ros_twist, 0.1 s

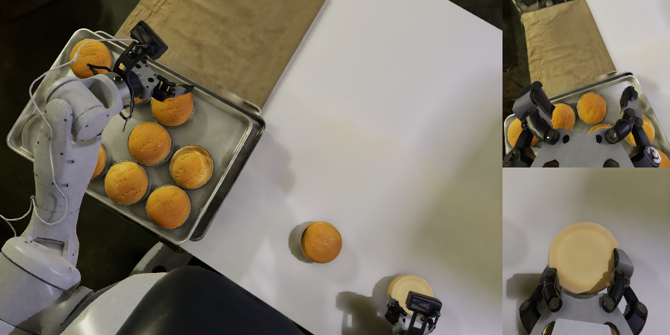R 307 -393 -11, 74 19 -64, 26 -97 1, 88. L 453 347 203, 79 -22 -57, -27 -96 0, 120. Camera 227 11 1155, 13 8 -99, 52 -85 0

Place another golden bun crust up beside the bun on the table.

right_twist: {linear: {x: -0.004, y: -0.002, z: 0.060}, angular: {x: 0.00, y: 0.10, z: 0.00}}
right_gripper: {position: 0.085}
left_twist: {linear: {x: 0.000, y: 0.000, z: 0.000}, angular: {x: 0.00, y: 0.00, z: 0.00}}
left_gripper: {position: 0.120}
